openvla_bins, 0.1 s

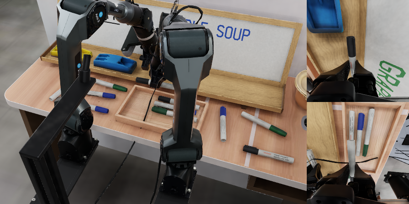R 13 -59 1045, -15 63 76, -28 71 -65, 15. L 16 -144 1185, 27 49 83, 31 -86 40, 16. Camera 765, 0 -73 -68

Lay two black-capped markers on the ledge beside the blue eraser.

128 128 128 128 128 128 0 129 130 131 128 128 128 0
